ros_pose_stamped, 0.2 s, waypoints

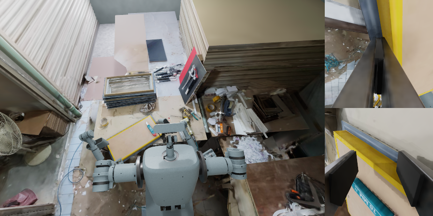R 469 55 52, 43 53 -73, -53 -51 -68, 50. L 264 539 34, -9 -31 -95, 27 -92 27, 0. Camera -104 47 1375, 50 -3 -87, -7 -100 -1
right_pose: {position: {x: 0.4685, y: 0.0554, z: 0.0515}, orientation: {x: -0.862, y: 0.352, z: -0.104, w: 0.349}}
right_gripper: {position: 0.0502}
left_pose: {position: {x: 0.2638, y: 0.5392, z: 0.0342}, orientation: {x: 0.978, y: 0.127, z: -0.065, w: 0.149}}
left_gripper: {position: 0.0000}

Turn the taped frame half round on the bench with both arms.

right_pose: {position: {x: 0.4549, y: 0.0524, z: 0.0515}, orientation: {x: -0.862, y: 0.353, z: -0.100, w: 0.350}}
right_gripper: {position: 0.0505}
left_pose: {position: {x: 0.2778, y: 0.5422, z: 0.0342}, orientation: {x: 0.982, y: 0.110, z: -0.062, w: 0.140}}
